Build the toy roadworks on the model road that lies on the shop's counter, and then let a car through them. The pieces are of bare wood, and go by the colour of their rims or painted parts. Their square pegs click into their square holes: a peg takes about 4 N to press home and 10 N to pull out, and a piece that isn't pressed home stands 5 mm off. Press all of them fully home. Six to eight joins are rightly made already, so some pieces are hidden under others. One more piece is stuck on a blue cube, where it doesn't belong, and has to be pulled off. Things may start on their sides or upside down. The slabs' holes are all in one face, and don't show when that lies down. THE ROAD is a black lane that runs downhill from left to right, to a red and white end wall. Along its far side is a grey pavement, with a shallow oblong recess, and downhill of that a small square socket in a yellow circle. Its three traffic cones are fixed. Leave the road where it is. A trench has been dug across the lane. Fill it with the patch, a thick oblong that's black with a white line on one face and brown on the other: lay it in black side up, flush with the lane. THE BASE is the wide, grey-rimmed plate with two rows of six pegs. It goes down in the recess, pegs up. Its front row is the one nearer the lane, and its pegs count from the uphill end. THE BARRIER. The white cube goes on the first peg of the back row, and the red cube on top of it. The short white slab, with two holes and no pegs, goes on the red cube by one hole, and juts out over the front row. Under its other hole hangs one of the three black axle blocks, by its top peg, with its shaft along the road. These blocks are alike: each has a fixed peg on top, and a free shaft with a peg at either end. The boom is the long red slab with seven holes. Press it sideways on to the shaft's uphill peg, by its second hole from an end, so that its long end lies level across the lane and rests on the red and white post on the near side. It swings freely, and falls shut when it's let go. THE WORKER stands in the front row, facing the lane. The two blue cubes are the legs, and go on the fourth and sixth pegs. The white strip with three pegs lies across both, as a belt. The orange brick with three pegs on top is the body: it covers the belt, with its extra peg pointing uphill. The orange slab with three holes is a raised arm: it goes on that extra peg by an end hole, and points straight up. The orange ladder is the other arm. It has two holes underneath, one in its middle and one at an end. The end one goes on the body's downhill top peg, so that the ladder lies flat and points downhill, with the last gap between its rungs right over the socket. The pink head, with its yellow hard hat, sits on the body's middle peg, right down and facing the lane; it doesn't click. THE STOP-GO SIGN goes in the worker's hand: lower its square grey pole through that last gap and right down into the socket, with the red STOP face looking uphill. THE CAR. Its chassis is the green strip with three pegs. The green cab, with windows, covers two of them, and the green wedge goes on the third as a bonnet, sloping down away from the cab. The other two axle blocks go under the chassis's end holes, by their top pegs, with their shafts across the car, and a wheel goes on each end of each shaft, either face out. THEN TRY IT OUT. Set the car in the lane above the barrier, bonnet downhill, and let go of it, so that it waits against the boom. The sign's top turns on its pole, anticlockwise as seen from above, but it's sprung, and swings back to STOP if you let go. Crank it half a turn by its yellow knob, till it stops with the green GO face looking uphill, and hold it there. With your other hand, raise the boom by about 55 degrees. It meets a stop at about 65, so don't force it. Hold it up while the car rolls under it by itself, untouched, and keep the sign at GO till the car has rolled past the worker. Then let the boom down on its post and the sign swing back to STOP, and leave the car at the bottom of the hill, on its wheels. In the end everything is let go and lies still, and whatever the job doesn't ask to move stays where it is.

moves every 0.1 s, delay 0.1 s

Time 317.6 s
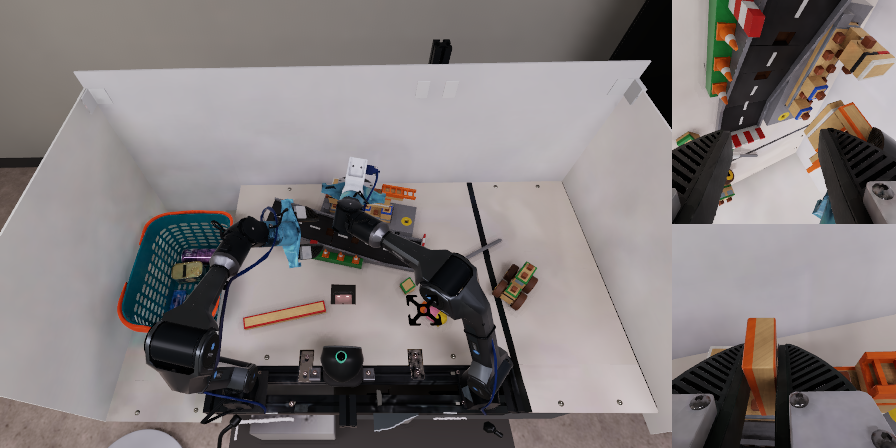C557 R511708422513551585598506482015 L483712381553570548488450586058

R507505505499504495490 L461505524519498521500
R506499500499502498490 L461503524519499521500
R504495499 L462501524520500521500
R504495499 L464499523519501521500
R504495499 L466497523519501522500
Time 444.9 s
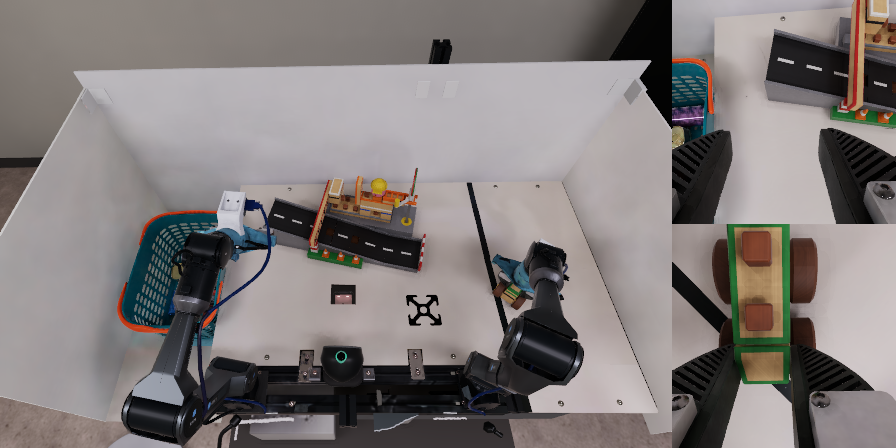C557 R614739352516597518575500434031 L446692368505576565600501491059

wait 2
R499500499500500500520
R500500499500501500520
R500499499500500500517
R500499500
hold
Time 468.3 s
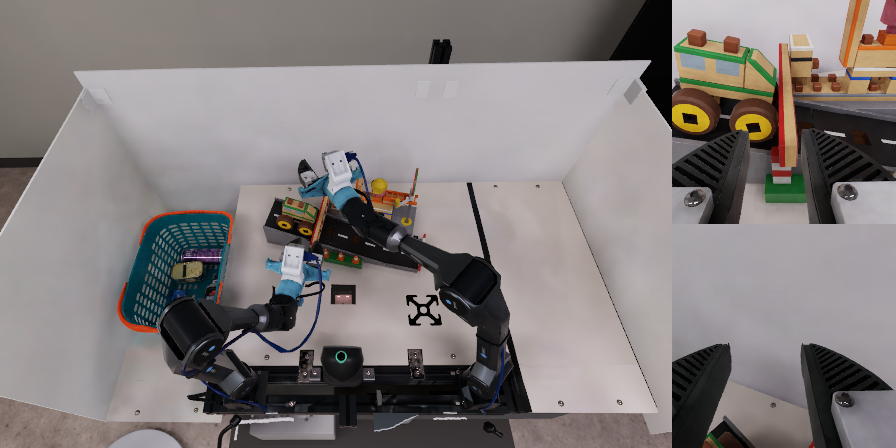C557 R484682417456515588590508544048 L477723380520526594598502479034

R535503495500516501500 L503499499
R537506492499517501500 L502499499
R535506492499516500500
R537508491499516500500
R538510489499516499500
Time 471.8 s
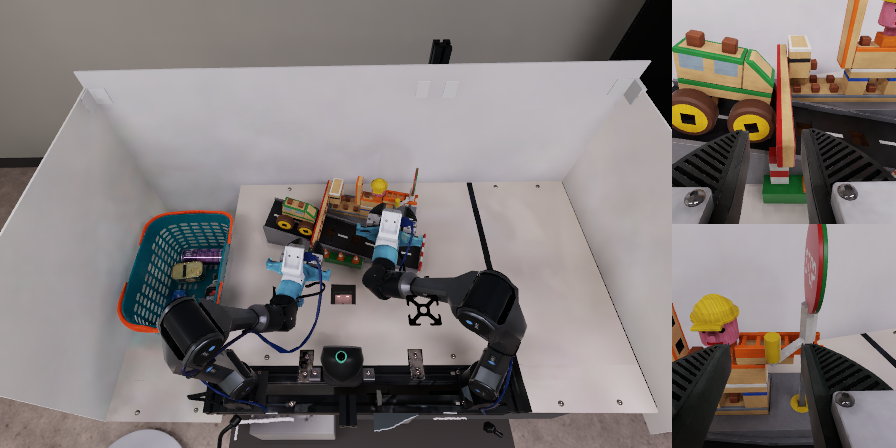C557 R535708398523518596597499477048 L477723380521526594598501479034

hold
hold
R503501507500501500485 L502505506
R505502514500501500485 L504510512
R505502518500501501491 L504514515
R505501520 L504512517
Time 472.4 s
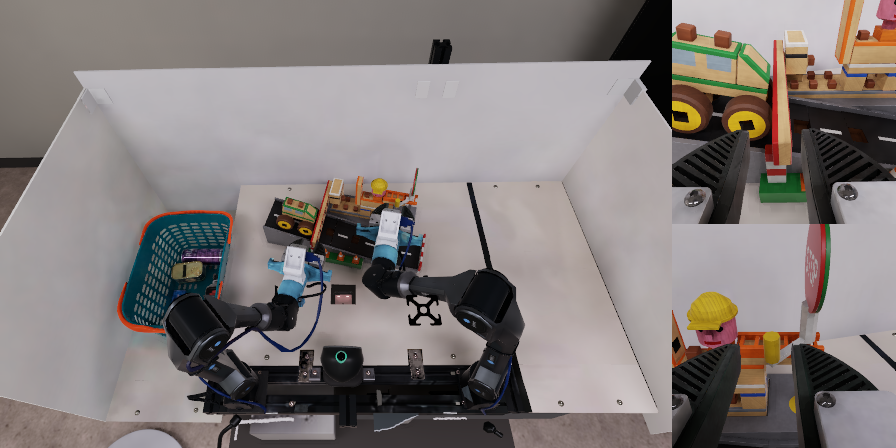C557 R536709400524517596597498476035 L478726381522527594597502477034

R502501518 L503509515
R500500513 L502505512
R500500512 L501504510
R500500511 L501504510
R500500512 L501504510
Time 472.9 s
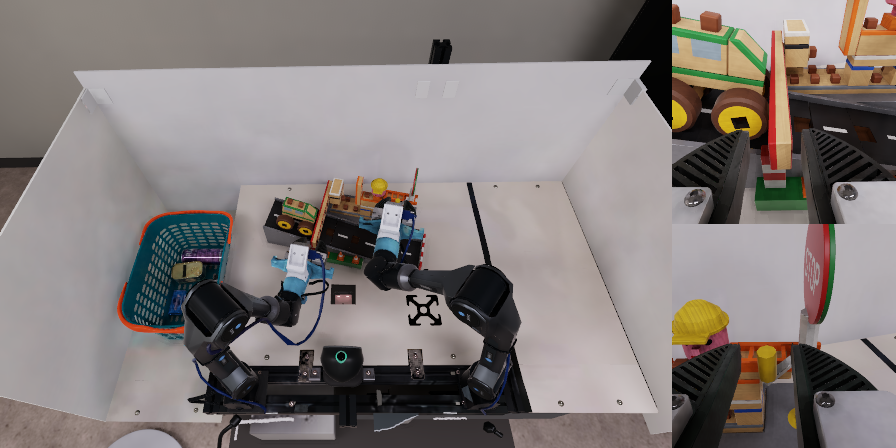C557 R538710405525517595597498475034 L479730385522527594597502477034

R500501512 L501504510
R500501512 L501505511
R500500510 L501504510
R499499508 L500501507
R499499505 L499499505
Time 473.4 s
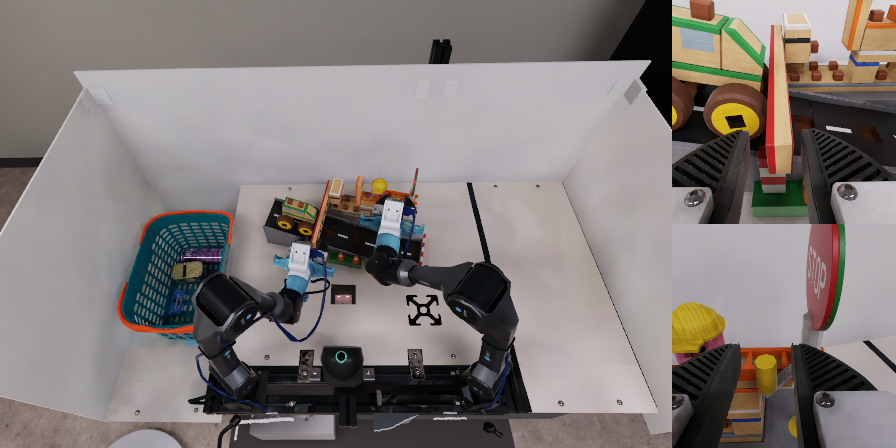C557 R538711408525517595597498475034 L480732387522527594597501477034

R498499504 L499499505
R498499504 L499499505
R499499504 L499499505
R499499503 L499499503
L499499502
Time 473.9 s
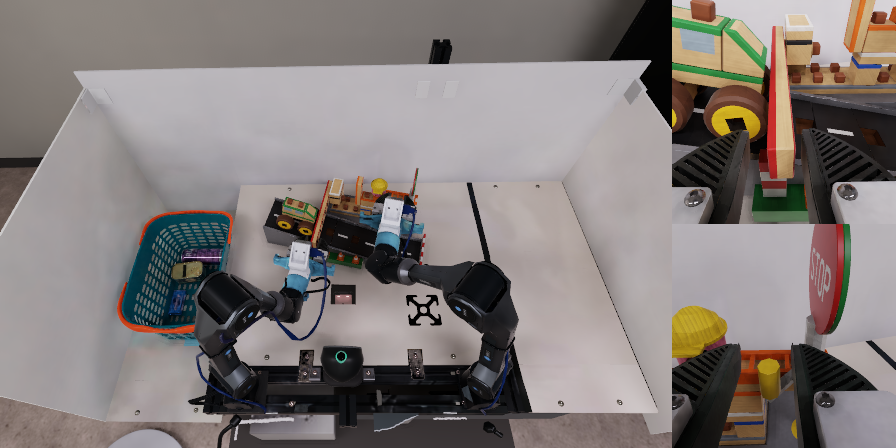C557 R538710408524518595597499476034 L480732388521526594597501478034

hold
hold
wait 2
R500500500500500500495 L500501500500500500495
R500500500500500500495 L500501500500500500495
R500500500500500500494 L500500500500500500494
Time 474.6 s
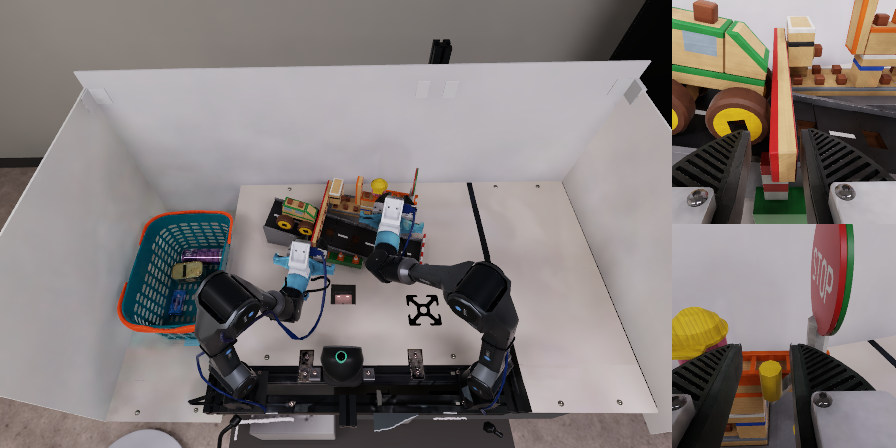C557 R538710409524518595597500476031 L480732389521526594598501478031

R500500500500500500494 L500500500500500500494
R500500500500500500494 L500499500500500500494
R500500500500500500494 L500499500500500500494
R500500500500500500494 L500500500500500500494
R500500500500500500494 L500500500500500500494
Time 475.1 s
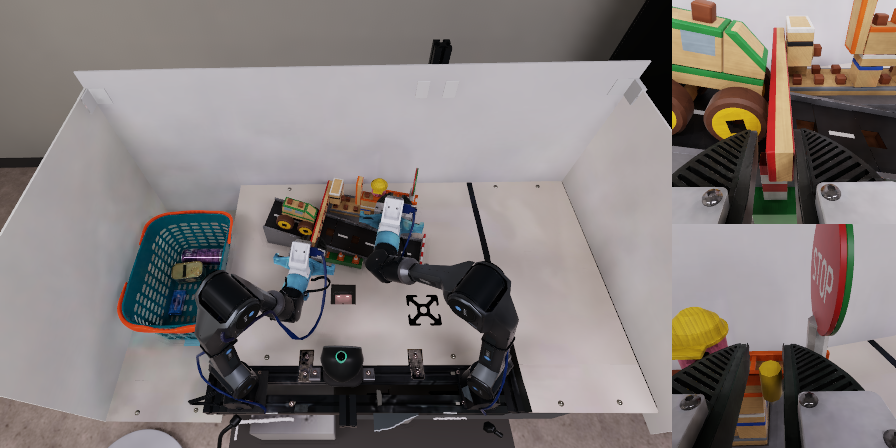C557 R538710409524518595597500476021 L480732389521526594598501478022

R500500500500500500494 L500500499500500500494
R499500500500499500494 L499500500500500500494
R498500499500499500494 L499500500500500500494
R498500499500499500495 L499500500500500500494
R498500499500499499495 L499500500500500500495
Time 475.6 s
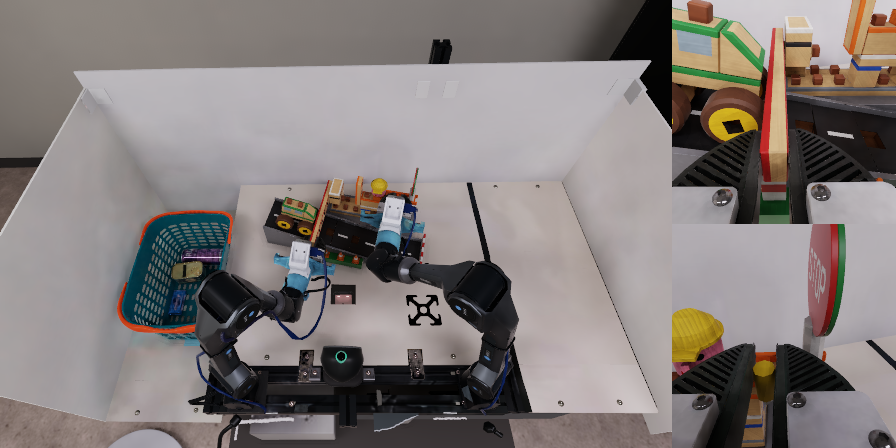C557 R539710409524518595597500475014 L480732389521526594597501478016

R499500499500499499495 L499500500500500500495
R499500500500500499507 L499500500500500500507
hold
hold
hold
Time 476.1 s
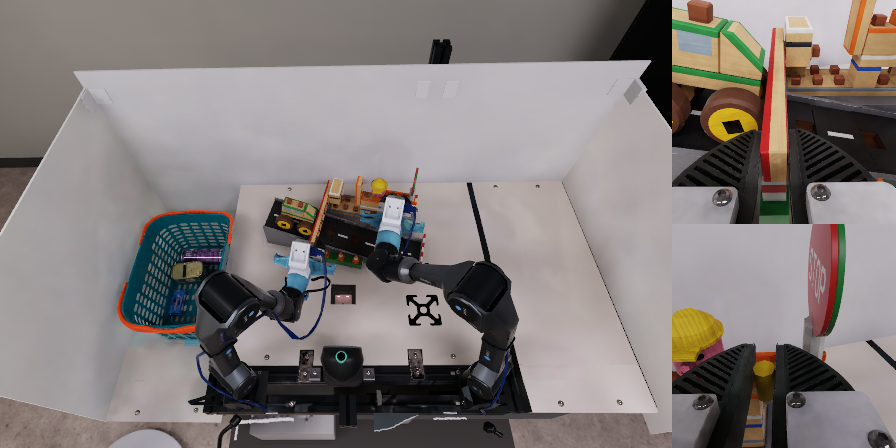C557 R539710409524518595597500476013 L480732389522526594597501477016

hold
R503501494500495500500
R507501489500490500500
R512502485500485500500
R514501485500483500500
R517501487500483500500
R520501489500483500500
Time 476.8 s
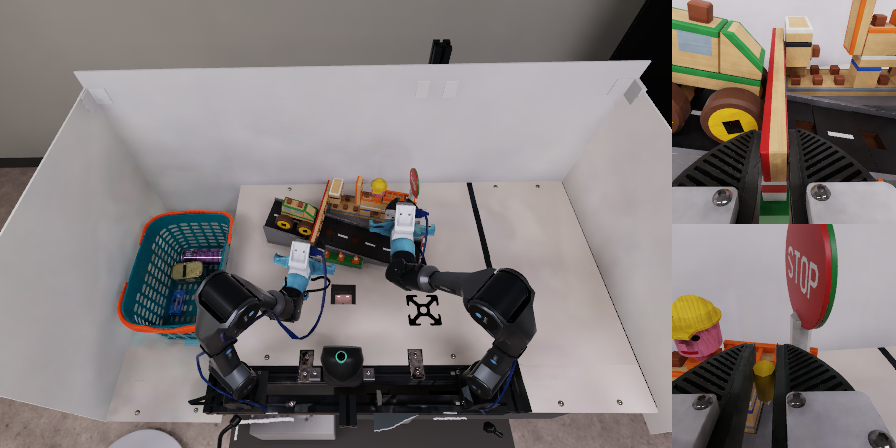C557 R542711405508518598600498493014 L480732389522526594597501478016

R522500492500483501500
R524500495500483501500
R524500499500483500500
R523500502500483500500
R522500505500483499500
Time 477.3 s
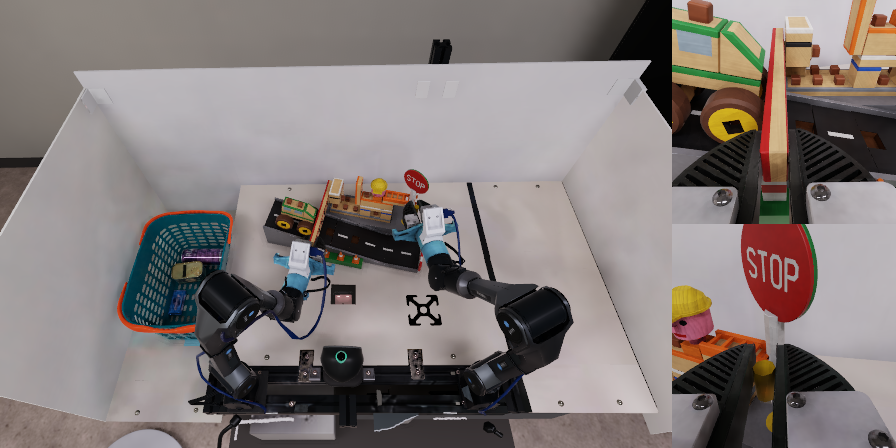C557 R550710403483517597598499518014 L480732389522526594597501478016

R520500506500483499500
R517501509499483499500
R515500513500483500500
R513499517500483500500
R510498519500483500500
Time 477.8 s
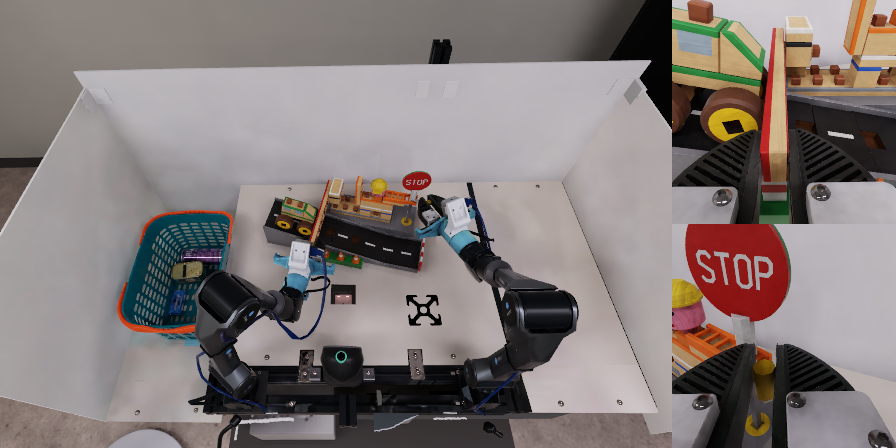C557 R557710407460518590591498541014 L480732389522526594597501478016

R506498521500482500500
R504498521500482501500
R500498521500482501500
R497498518500484501500
R497498513500488501500
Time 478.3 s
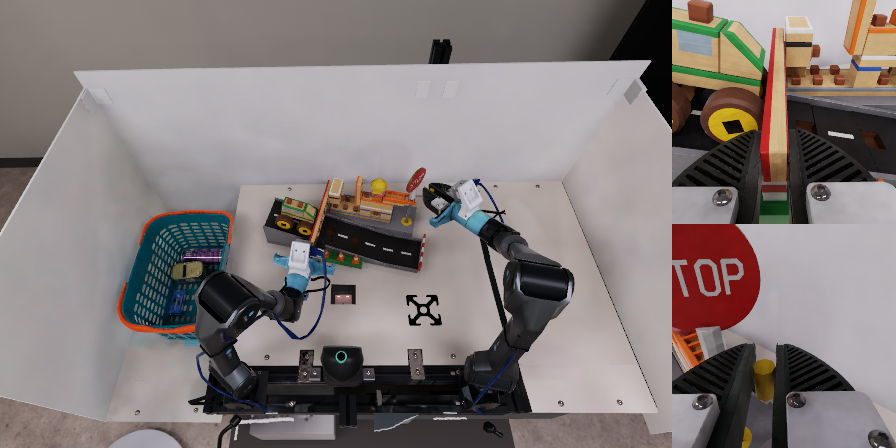C557 R558710416439519577578498562014 L480732389522526594597501478016

R496498510500492501500
R495498509501494502500
R495498509501495502500
R495498508500495502500
R497498506500497502500
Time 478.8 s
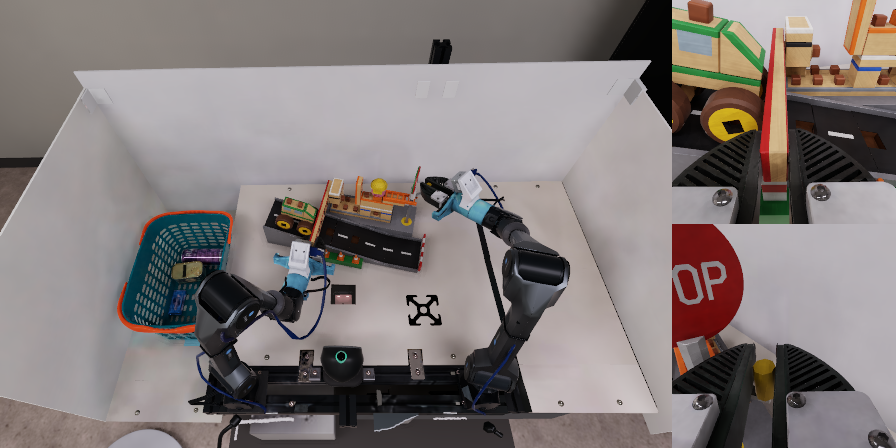C557 R556710421430519569570498571014 L480732389522526594597501478016

R497498506
R496498506
R496498507
R497498506
R498498504
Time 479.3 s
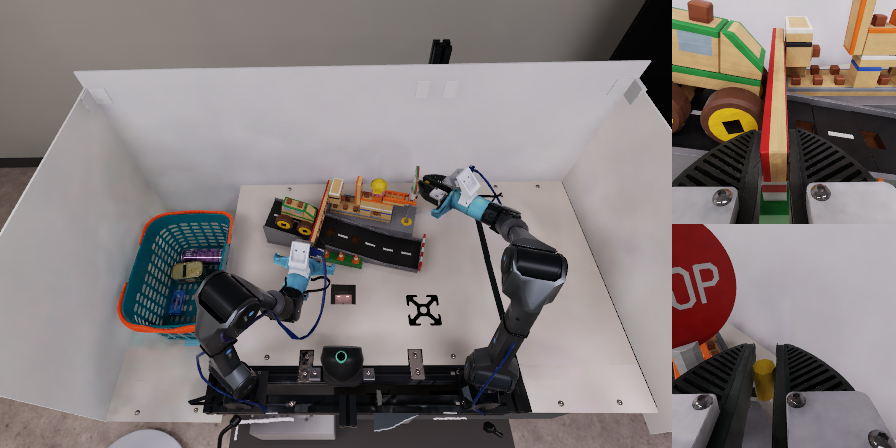C557 R555710422429519568569498573014 L480732389522526594597501478016

R499499503
R499499503
R499498503
R499498503
R499499503
R499499502
R499499502
R500499502
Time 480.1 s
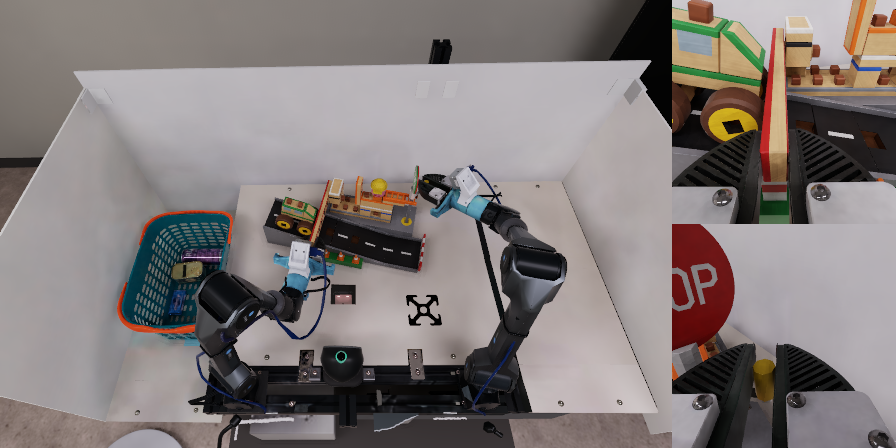C557 R555710423429519568569499572014 L480732389522526594597501478016

hold
L501494500
L502489500
L502479501
L502471504
R500499502 L503461509
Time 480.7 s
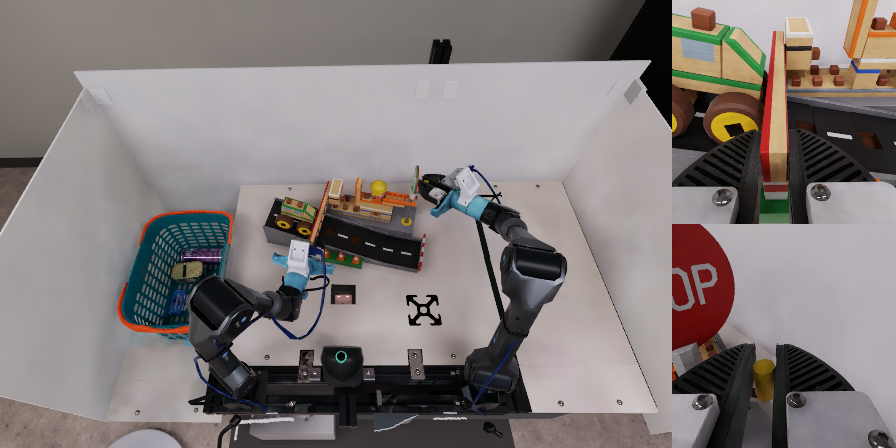C557 R555710423429519568569499572014 L480729388522527594597501477016

L504456512
L505454516
R500499501 L506454518
L506455522
L507454525
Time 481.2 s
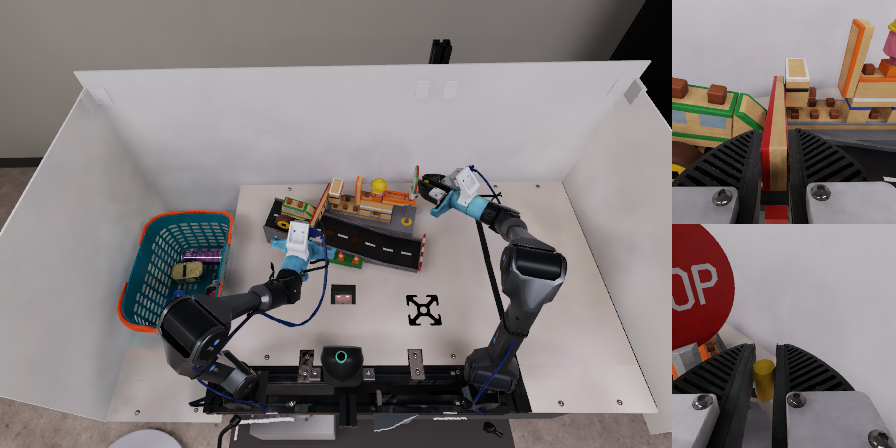C557 R555710423429519568569499572014 L480715393522528594597500477016

L508458527
L508461529
L508468526
L508475524
L507483519
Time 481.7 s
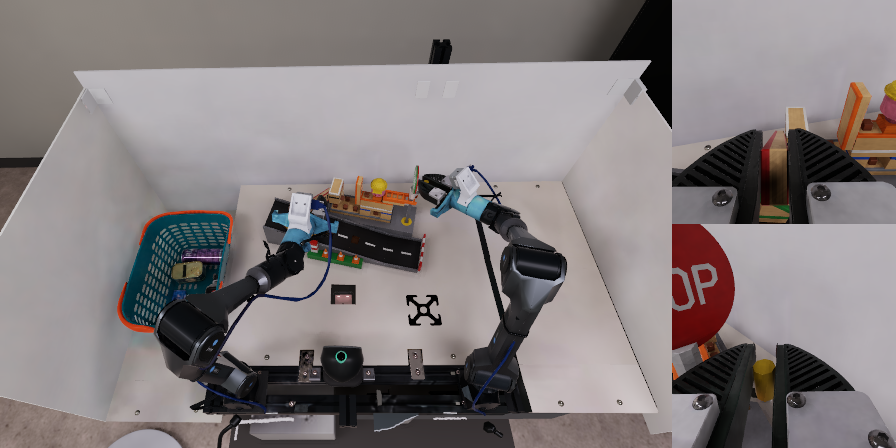C557 R555710423429519568569499572014 L483701403522526594597501477016

L506488516
L505493511
L504497507
L504499505
L504499504
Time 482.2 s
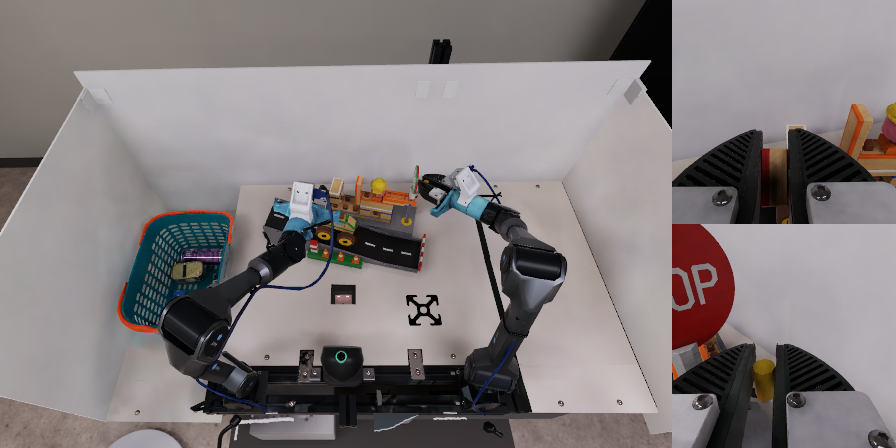C557 R555710423429519568569499572014 L484697407522525594597501477016

L504499504
L504499504
L503501503
L502502501
L502503500
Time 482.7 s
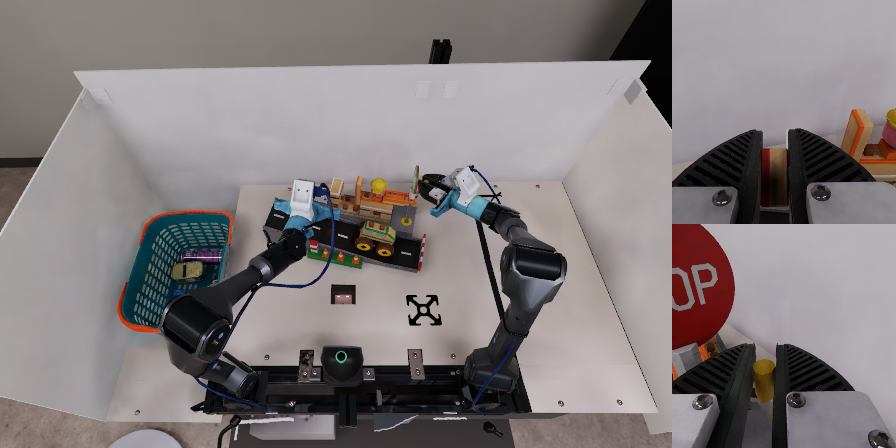C557 R555710423429519568569499572014 L484696408521525594597501478016

L502503500
L502503500
L502503499
L502503499
L502503499
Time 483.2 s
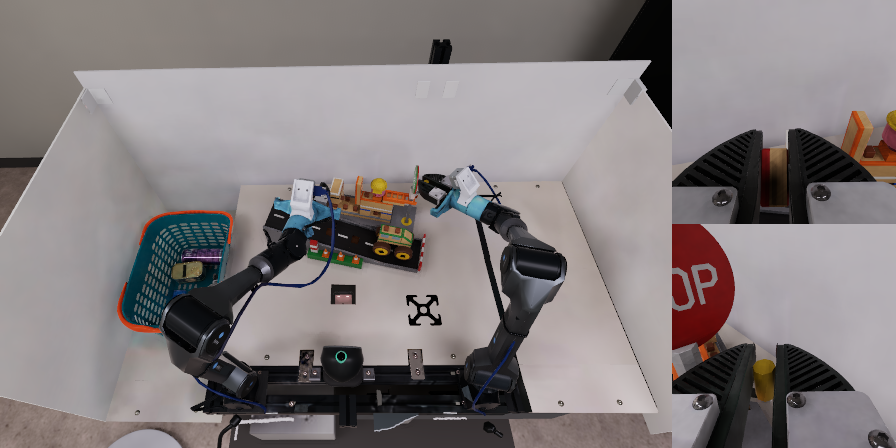C557 R555710423429519568569499572014 L484696408521525595597500478016

L501503499
L501503499
L501502499
L501503499
L501502499
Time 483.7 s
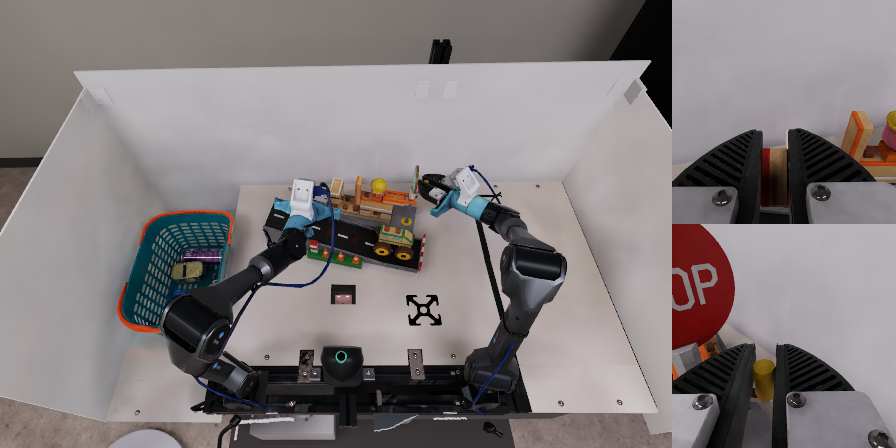C557 R555710423429519568569499572014 L484696408522525594597500478016

L501502499
L501502499
L501502499
L501502499
L501502499
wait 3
R504499497 L499505495
R507500492 L499508490
R511500485500506500500 L496515484
R513501479500511500500 L495518479
R511502474500516500500 L495521478
R509501473500518500500 L495519478
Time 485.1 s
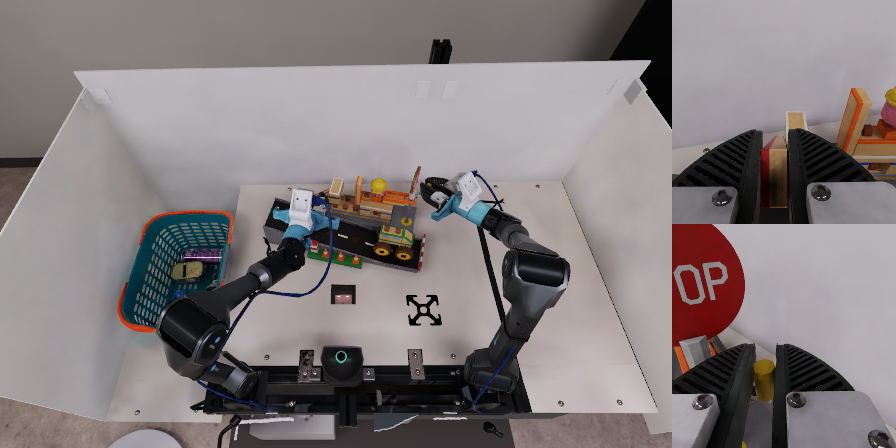C557 R557710419434518573574500567014 L483702403522527594597500478016

R504501473500519500500 L495516480503499500500
R500501473500520500500 L495512482504499499500
R496501475500520500500 L496508485506500499500
R493502476500520500500 L496508487507500499500
R490502480500520500500 L497509490507500499500
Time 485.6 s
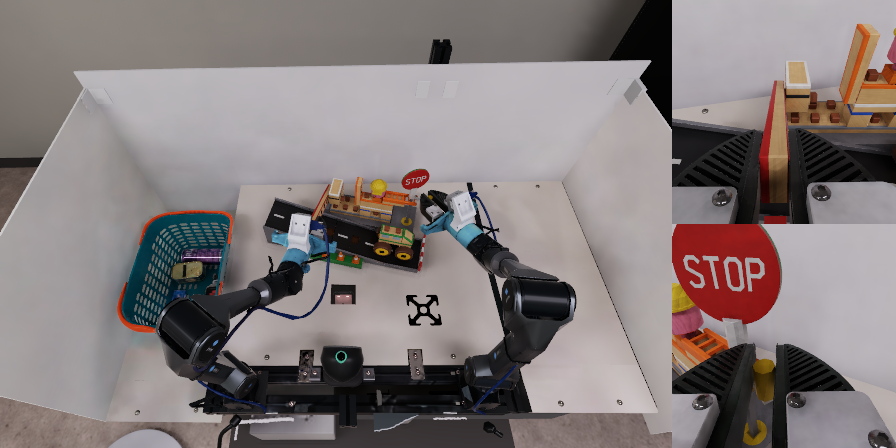C557 R556710409455517588589500545014 L481716393521532592597500478016

R490502482500521500500 L498511491507500499500
R489502486499522500500 L498512493507500499500
R489502489498522500500 L498513494507500499500
R490502494498523500500 L499513496506500499500
R489501497499522499500 L499512498506500498500
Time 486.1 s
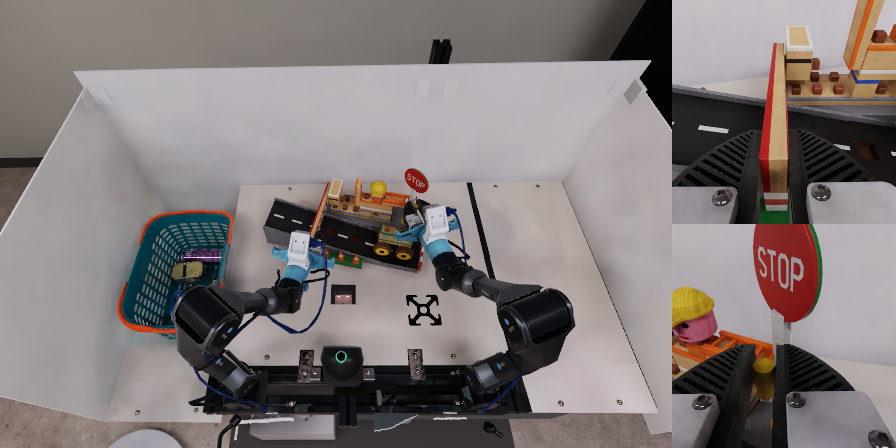C557 R547711403480518596598500520014 L480727389521530593597501478016

R489499504500522499500 L500507500506500498500
R490499506500521499500 L500502501506500498500
R493498505501515499500 L500496501505500499500
R495498505501512498500 L500494501504500499500
R495498506501510498500 L500495501503500500500
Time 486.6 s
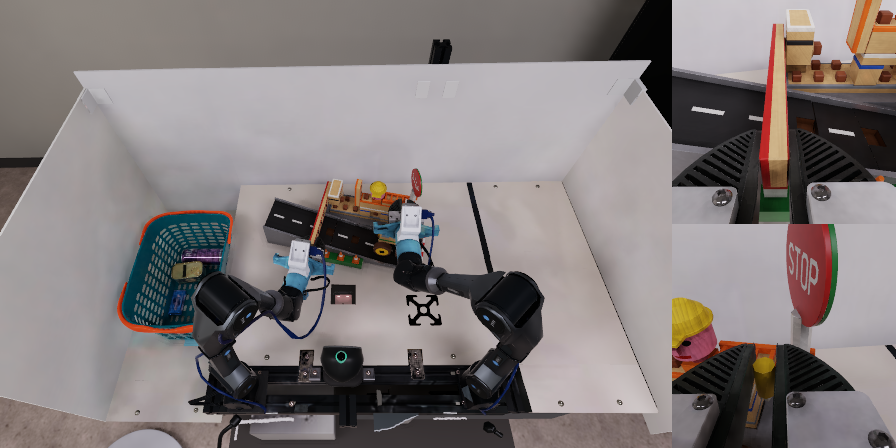C557 R542711405508518598600501492014 L480733389521528594597500478016

R494498507500508498500 L500495501
R495498506500507499500 L500495501
R496498505501506499500 L500495501
R496497506501506499500 L500495501
R496497506501506499500 L500495501
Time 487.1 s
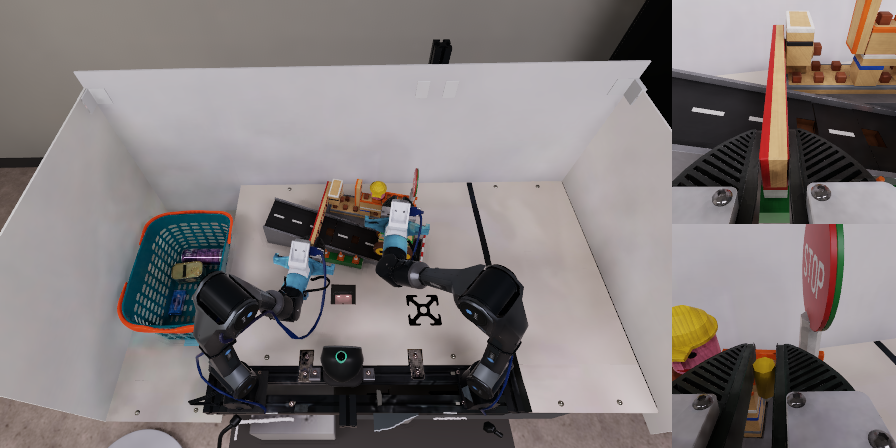C557 R539711407518519597598500482014 L480732389521527594597500478016

R497497506501505499500 L500495501
R499497504501503500500 L500496501
R500497502 L500496501
R500497501 L500496501
R500497501 L500496501
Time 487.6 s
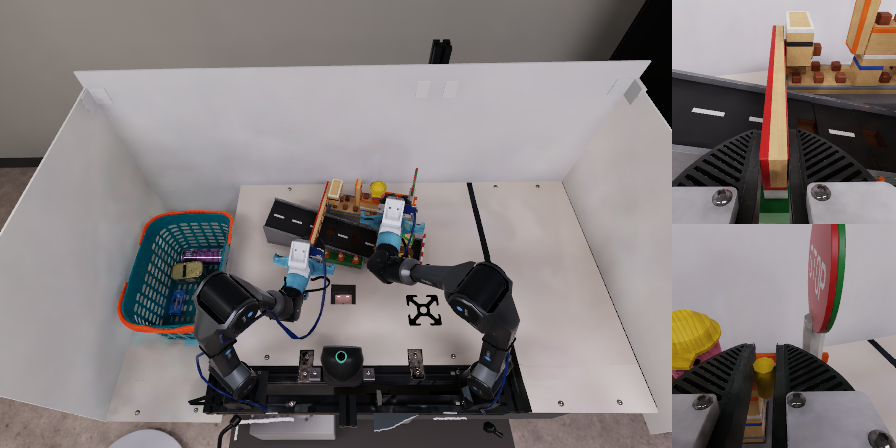C557 R538711408523519596597499477014 L480732389521527594597501478016

R500497501 L500496501
R500497501 L500496501
R500497501 L500497501
R500498501 L500497500
R500498501 L500497500
R500498501 L500497501
R500498501 L500497501
R500498501 L500497500
L501498500
L500498500
L500498501
hold
R501499501500500500515 L500499500500500499514
R500499500500500500515 L501499500500500500512
R500499500500500499509 L501501500500500500507
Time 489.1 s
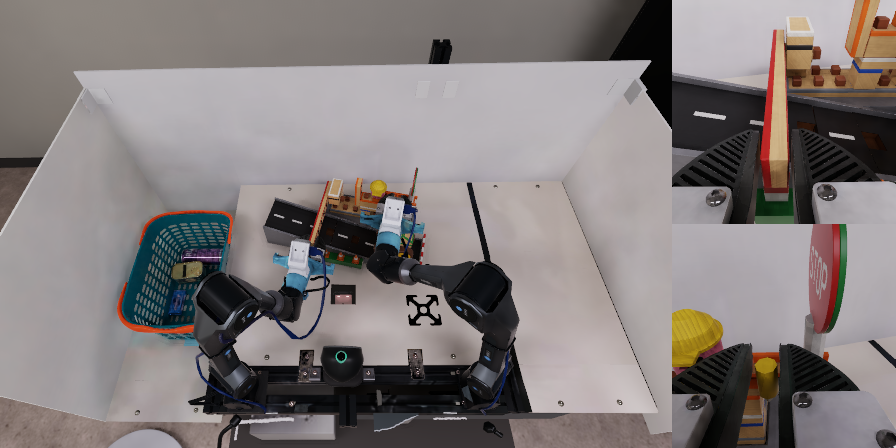C557 R538710409523518596597500477022 L479731389521525594597501478023

L500503500
R502501500 L500503500
R502501500 L500503500
R501501499 L500503500
R501501499 L500503500
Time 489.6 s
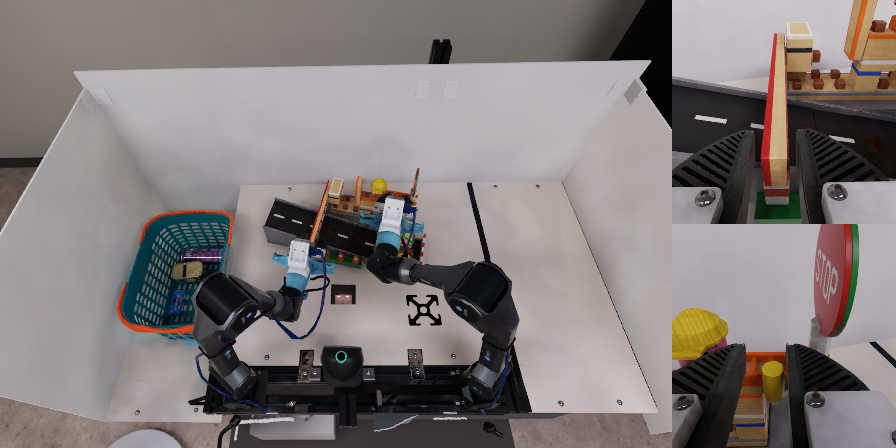C557 R538710409523518596597500477027 L479731389521525595597501478027

L500503500
L500503500
L500502500
L501502500
L501501499
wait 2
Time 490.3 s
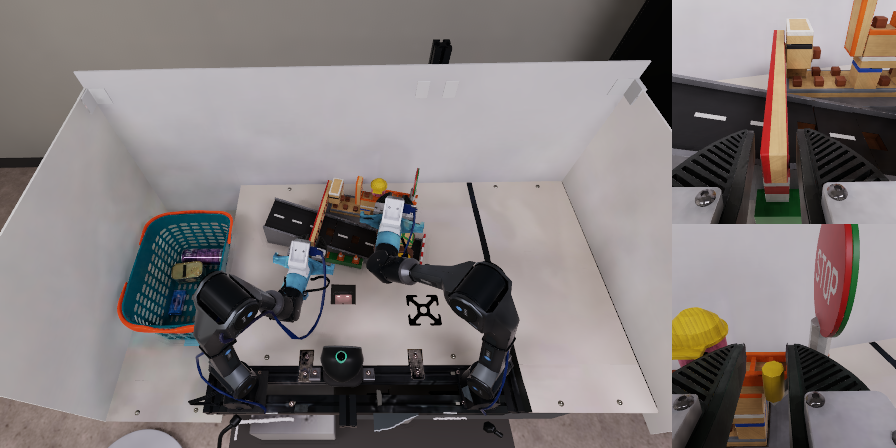C557 R538710409523518596597499477027 L479732389521525594597501478027

hold
R498499490 L499493494
R496497481 L497486488
R494489474 L494476479
R493480471 L492471473
R496479477 L493477477
R495464491503499504500 L506477484496504496500
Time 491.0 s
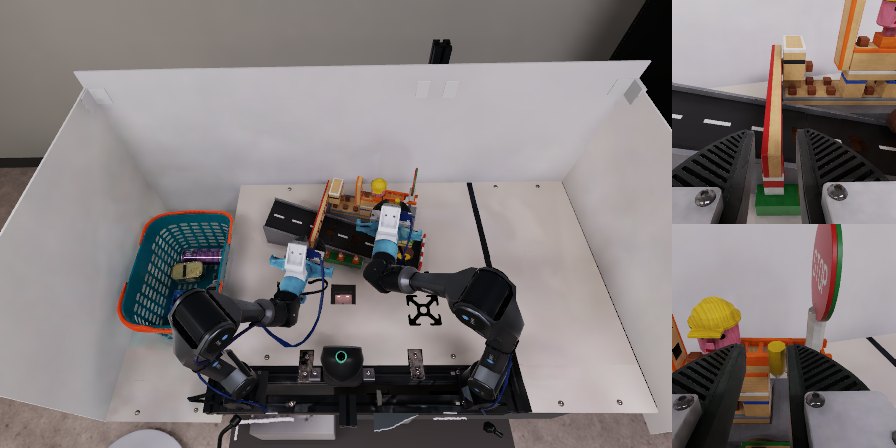C557 R535708401522518596598498478027 L479724383522525594597500477027

R492448505504496506500 L520474490492508492500
R490442512505493508500 L527473494491512491500
R487444514506490509500 L527473498492512492500
R487451513506489508500 L524477500493512494500
R490466510505491506500 L516483500496508496500
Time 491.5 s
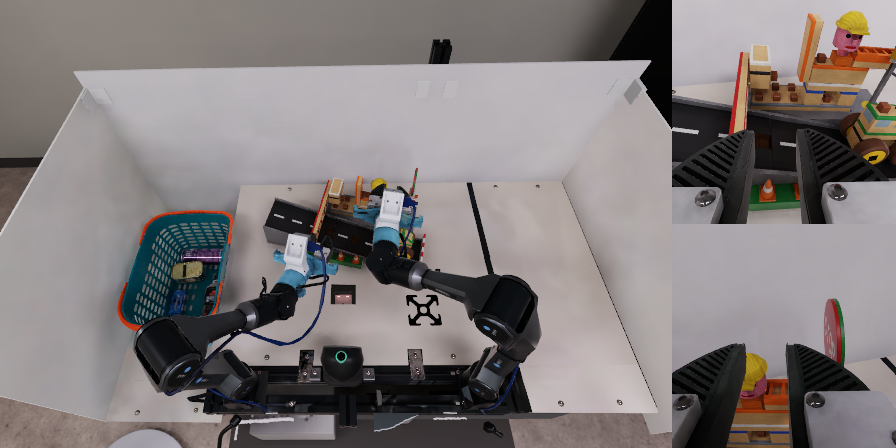C557 R531691402514515598599507485027 L487715379535532588594488467027

R488459509507488506500 L513478499494510497500
R485450510509484508500 L511471500491512498500
R483443508510479509500 L499467499487511502500
R481440505510477509500 L485470498486508507500
R483450499508477507500 L468479496487502511500
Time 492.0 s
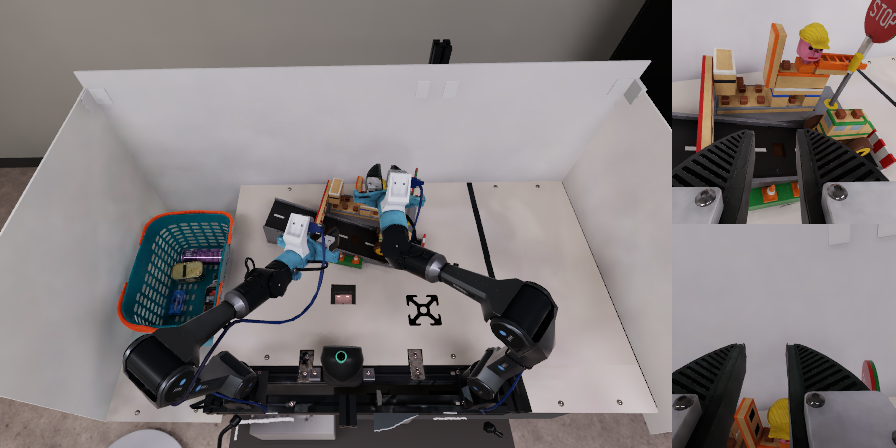C557 R526676407494508600599516505027 L491705379548542577588480457027

R484459494506478504500 L460485495488499512500
R487468492504482503500 L461489495490497512500
R490477489501483501500 L459490494491494511500
R493483487499483499500 L458489493492491510500
R495486485498484498500 L457489493493490509500
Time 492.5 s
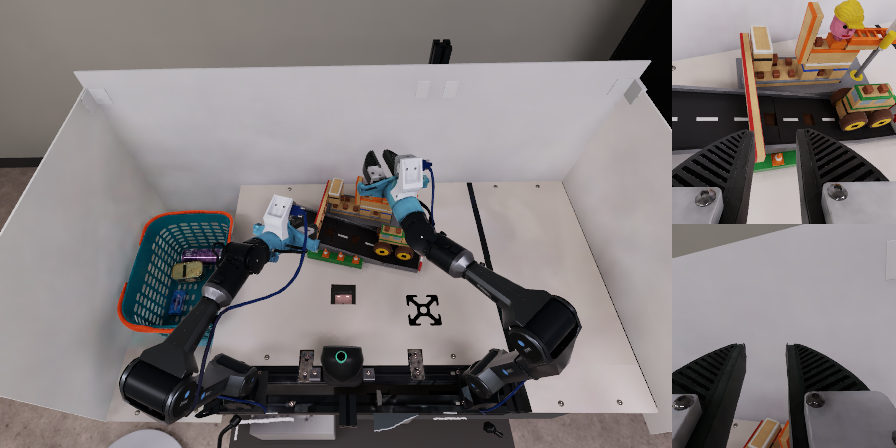C557 R520664405466503594592519533027 L475700377537562569592487463027

R500494483495485496500 L455488492494489509500
R503502481493487495500 L455487489494489508500
R506507481491488494500 L456487488494488508500
R512516478489490491500 L457487486494488508500
R518524477486492489500 L457487485495488507500
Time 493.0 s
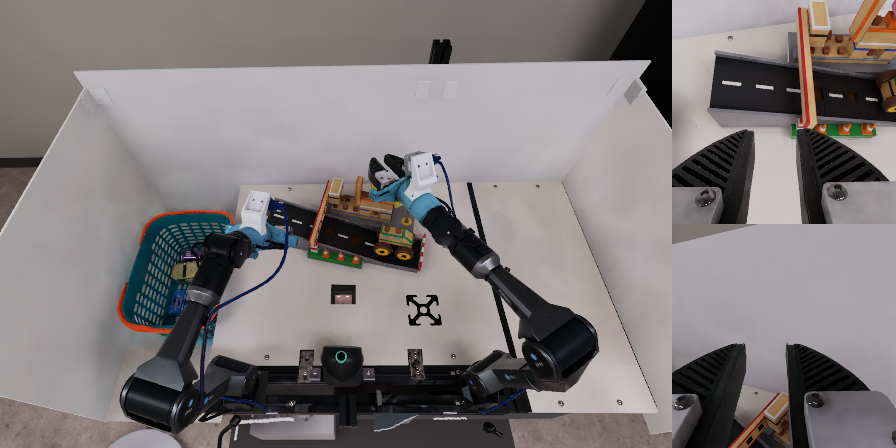C557 R521665399451513586587517547027 L459696374521572567597494476027

R517521480487496491500 L467489487497490505500
R522523482487499491500 L475490489498492504500
R527523482486501491500 L479491491498493503500
R527521483487502493500 L482491492499494503500
R530522482487504492500 L487492495500496502500
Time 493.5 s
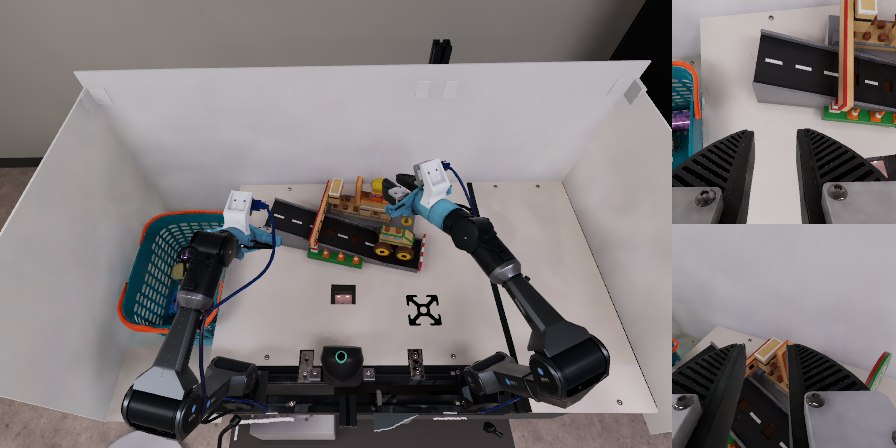C557 R531676391451538578587513548027 L448693368508577563599500488027

R532521481487505492500 L492494497
R533520482488506492500 L495495499
R535520481487507492500 L496495499
R537519480488508492500 L496495500
R537518480488508493500 L496495500
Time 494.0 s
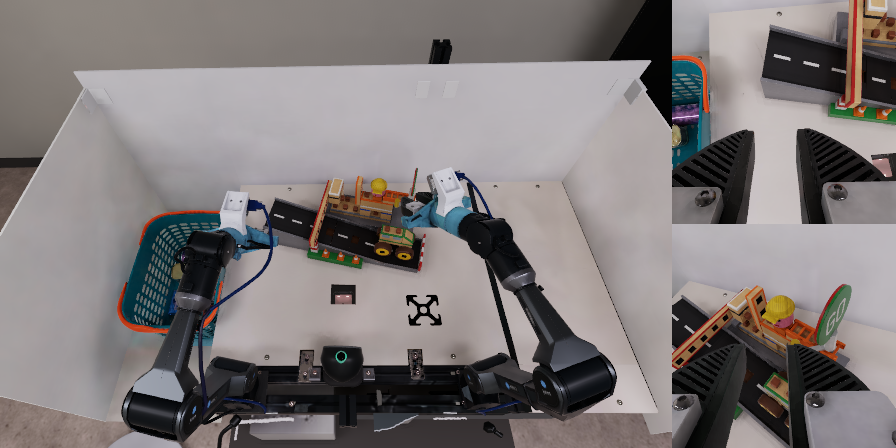C557 R542684385460554574591510541027 L447693368506577563599501490027

R539515479489510493500 L497496500
R540514478489511493500 L499497500
R539513478489511493500
R527508484493508496500
R523505486494507496500
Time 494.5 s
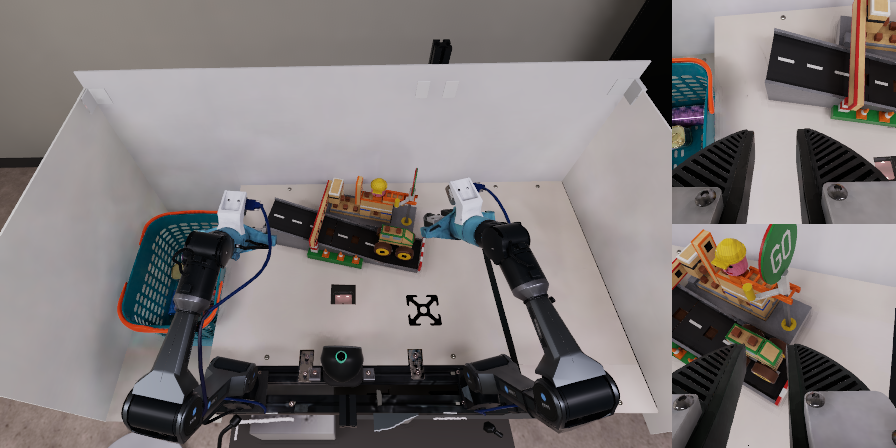C557 R557690377476569569596505529027 L446692368505577564600501491027

R521503487495507497500
R522503486495507497500
R520501488496507497500
R516499490498506498500
R514498492498505499500
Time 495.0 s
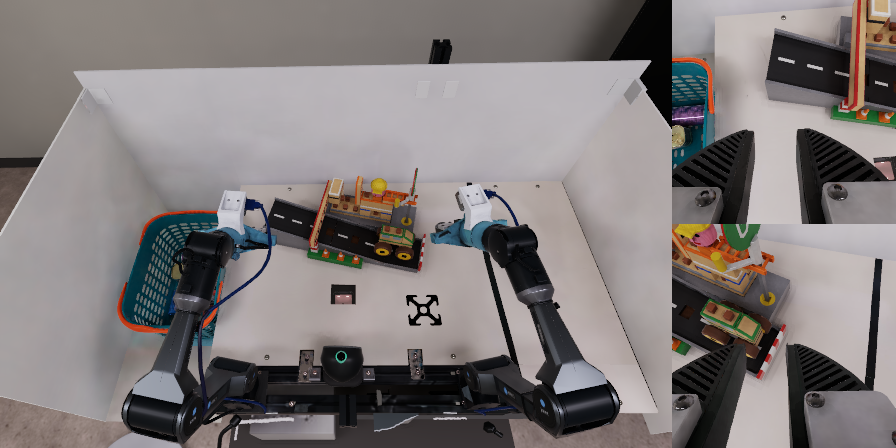C557 R564693372484575565598502522027 L446692368505577564600501491027

R512497493499504499500
R512497493499504499500
R511497493499504499500
R511497493499504499500
R510497493499504499500
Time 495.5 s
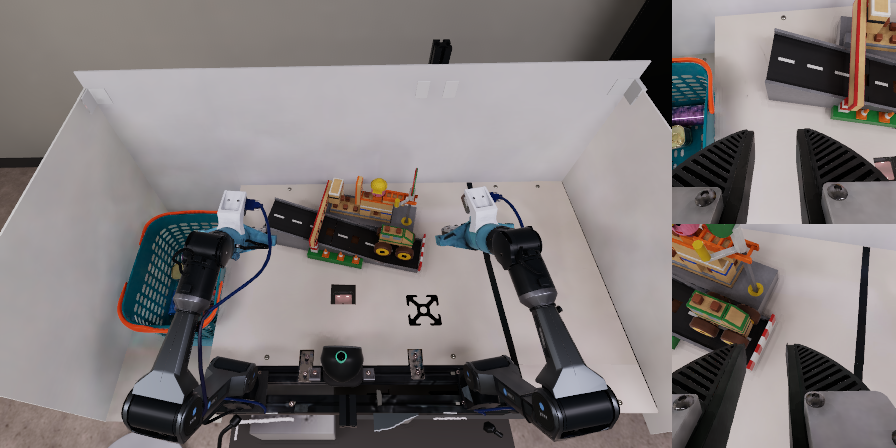C557 R568694370489577563598500518027 L446692368505577564600501491027

R507496495500503500500
R505496497
R504495498
R503496498
R503496498
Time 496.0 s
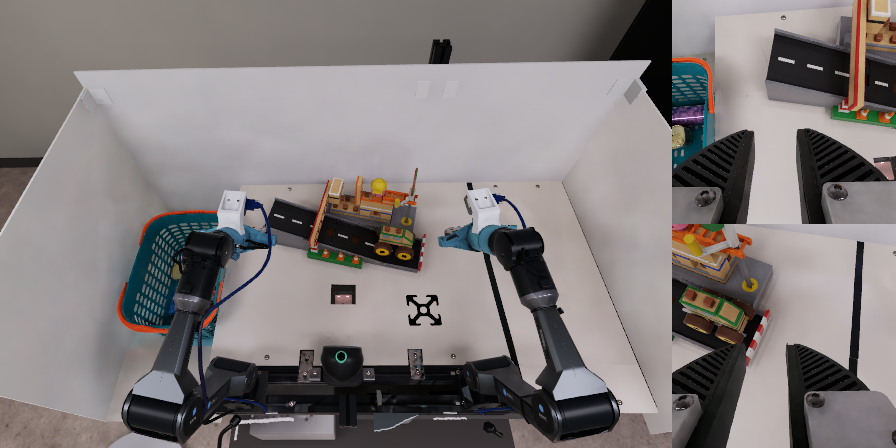C557 R569694369490577563599499517027 L446692368505577564600501491027

R503496498
R502496499
R501497499
R500498500
R500498500
hold
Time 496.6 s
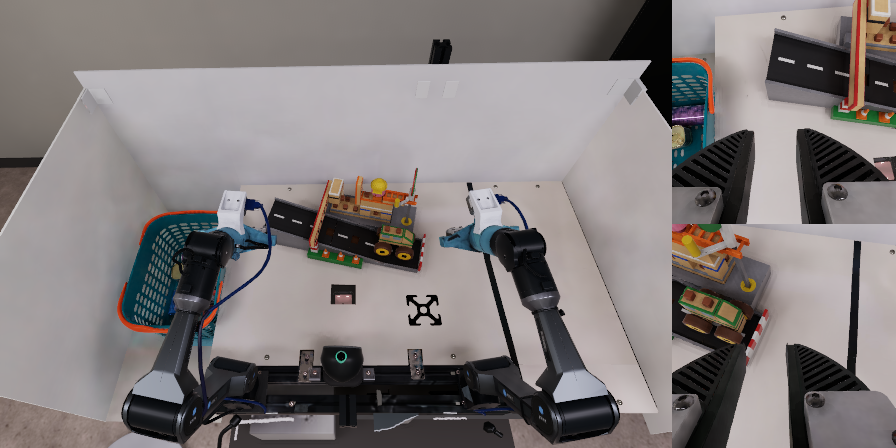C557 R570693369490577563599500516027 L446692368505577564600501491027

hold
hold
hold
hold
hold
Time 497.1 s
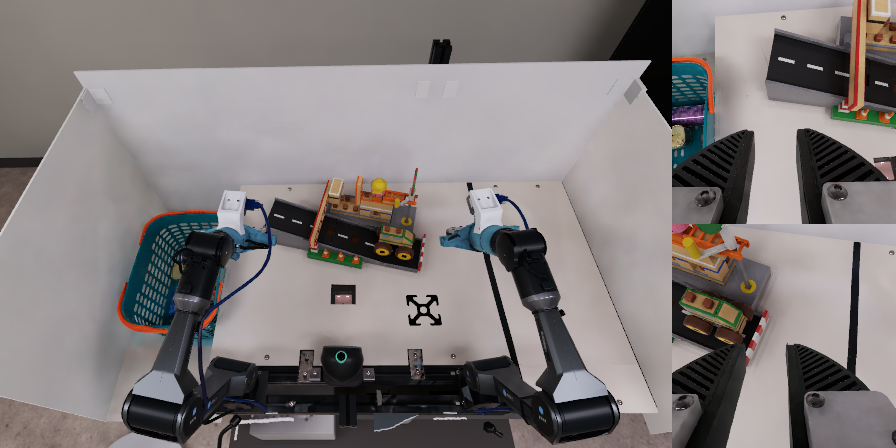C557 R570693369490577563599500516027 L446692368505577564600501491027

hold
hold
hold
hold
hold
